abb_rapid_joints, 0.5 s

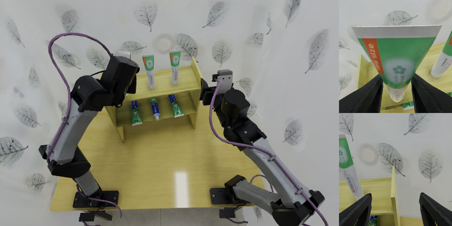R joints 30 55 65 -11 20 4, 318 -193 445, 99 17 -3, 17 -98 -6, 59. L joints -49 99 141 -82 -46 -22, 324 125 477, 89 7 -46, 0 -99 -15, 36. Camera -183 -42 959, 57 1 -82, -2 -100 -2
T_ROB_R: MoveAbsJ [30.1,55.3,64.5,-10.8,20.4,4.0], vmax, fine, tool0;
T_ROB_R: g_MoveTo 59.4;
T_ROB_L: MoveAbsJ [-48.9,99.4,140.6,-81.8,-45.5,-21.5], vmax, fine, tool0;
T_ROB_L: g_MoveTo 36.4;

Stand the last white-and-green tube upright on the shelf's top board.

T_ROB_R: g_MoveTo 60.0;
T_ROB_L: MoveAbsJ [-46.3,100.2,136.9,-74.9,-48.3,-28.8], vmax, fine, tool0;
T_ROB_L: g_MoveTo 25.8;
